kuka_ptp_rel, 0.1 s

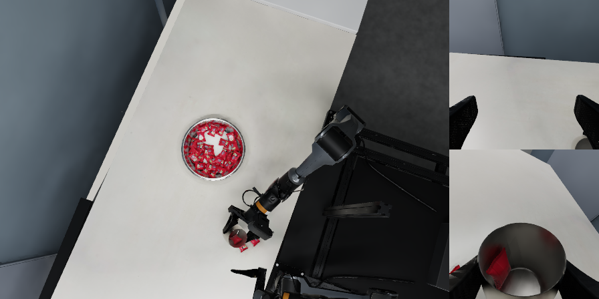R joints 65 118 -61 -4 -30 -25, 225 197 120, 37 83 -41, 89 -20 41, 69. L joints 17 24 -45 -3 46 3, 190 335 339, 92 12 -37, 13 -99 -1, 100. Camera 282 164 1463, 6 -16 -98, -93 -35 0

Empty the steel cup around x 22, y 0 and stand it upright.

R: PTP_REL {A1 -0.48, A2 0.96, A3 -1.08, A4 -1.31, A5 0.62, A6 -6.41}
R: GRIP(58.6)
